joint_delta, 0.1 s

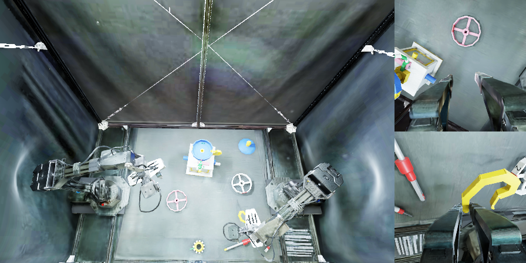R joints 38 -3 26 -9 79 32, -141 -241 128, 26 -8 -96, 95 18 24, 8. L joints 9 -26 13 -9 84 72, 15 187 305, -11 -32 -94, -44 87 -24, 29. Camera -230 48 1236, 46 -3 -89, 0 -100 3

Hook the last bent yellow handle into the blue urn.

R484535453473514515492 L531513479481507434501
